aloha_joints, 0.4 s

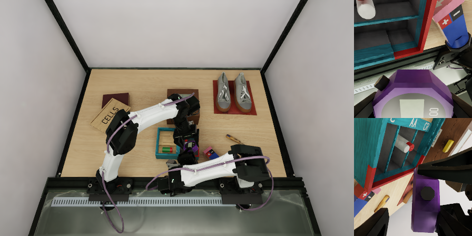R joints 95 100 64 -81 53 2, 114 -70 141, 83 -19 -53, 56 38 74, 47. L joints -52 120 101 -74 39 -50, 156 -70 134, -51 -35 -79, 7 -93 36, 66. Camera -179 -1 961, 50 -1 -86, 0 -100 1
[-0.904, 2.094, 1.768, -1.283, 0.675, -0.876, 0.71, 1.660, 1.749, 1.125, -1.406, 0.926, 0.035, 0.51]

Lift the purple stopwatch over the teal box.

[-0.904, 2.094, 1.768, -1.282, 0.673, -0.876, 0.27, 1.602, 1.697, 1.077, -1.290, 0.975, -0.070, 0.52]
